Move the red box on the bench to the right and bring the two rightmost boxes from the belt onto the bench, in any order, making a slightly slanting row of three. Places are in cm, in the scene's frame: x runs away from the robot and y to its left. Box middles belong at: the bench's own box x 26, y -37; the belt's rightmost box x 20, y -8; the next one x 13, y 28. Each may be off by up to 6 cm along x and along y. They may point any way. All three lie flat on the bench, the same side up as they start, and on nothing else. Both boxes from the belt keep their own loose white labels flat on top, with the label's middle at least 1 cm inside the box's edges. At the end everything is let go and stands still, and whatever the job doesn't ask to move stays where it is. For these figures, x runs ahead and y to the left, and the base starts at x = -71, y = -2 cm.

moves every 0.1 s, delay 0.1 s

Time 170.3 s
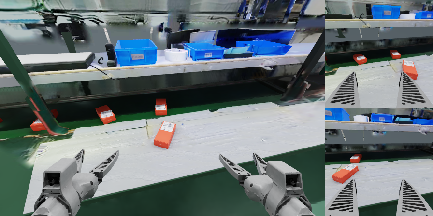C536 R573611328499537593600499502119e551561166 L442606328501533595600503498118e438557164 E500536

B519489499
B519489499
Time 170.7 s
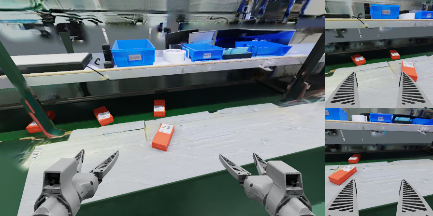C535 R576615326498537593600499503119e556565164 L446609325500533595600503499118e444561161 E500536

B520489499
B520489499
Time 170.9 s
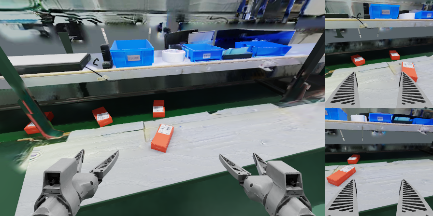C536 R576612329498537593600499503119e556562167 L445607328500533595600503499118e444558164 E500536

B520489499
B519489498
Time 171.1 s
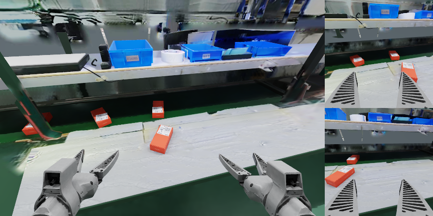C535 R574610331498537593600499502119e553560169 L443605330501533595600503498118e441556166 E500536

B519489498
B519489498
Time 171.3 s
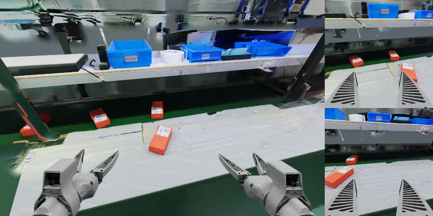C535 R573612329498537593600499502119e552562167 L443607329501533595600503498118e440558164 E500536

B519489499
B519489499
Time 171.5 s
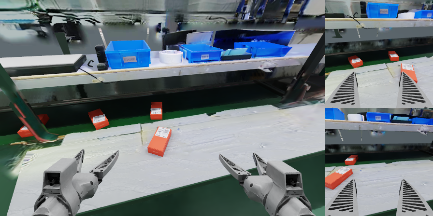C536 R572611330497537593600499504119e554561168 L442606328499533595600503500118e442557163 E500536

B519489499
B519489499
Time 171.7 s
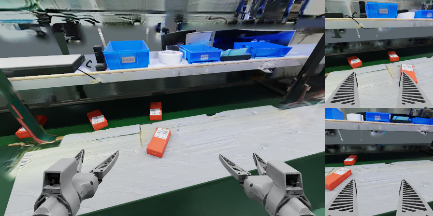C535 R574611328498537593600499502119e553561166 L444605328501533595600503498118e441556164 E500536

B519489499
B520489499
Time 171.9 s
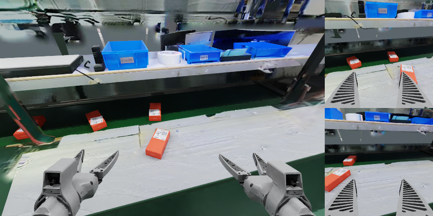C536 R569612327498537593600499503119e550562165 L439607325500533595600503499118e438558161 E500536

B520488499
B520488498
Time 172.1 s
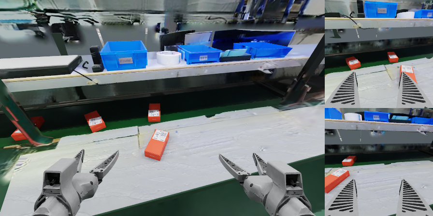C536 R569612327498537593600499503119e550562165 L439607325500533595600503499118e438558161 E500536

B519488498
B519489499
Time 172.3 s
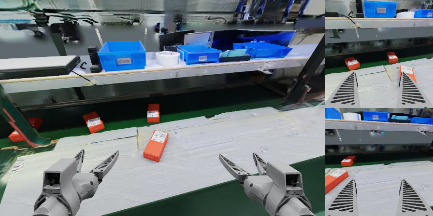C535 R574610330498537593600499503119e553560168 L443605329501533595600503498118e441556164 E500536

B519489499
B519489499
